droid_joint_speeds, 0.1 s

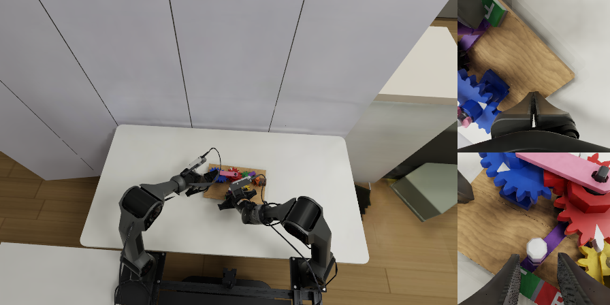R joints 59 113 -43 54 -27 -30, 293 -9 50, 62 31 -71, 44 -90 -1, 30. L joints -29 110 -55 0 20 -67, 335 103 33, 29 -19 -94, -55 77 -32, 0. Camera -95 6 1091, 49 0 -87, 3 -100 1

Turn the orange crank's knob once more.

[0.00, 0.01, 0.00, -0.01, -0.01, 0.03, 0.70, -0.01, 0.00, 0.00, 0.01, 0.00, -0.03, 1.00]
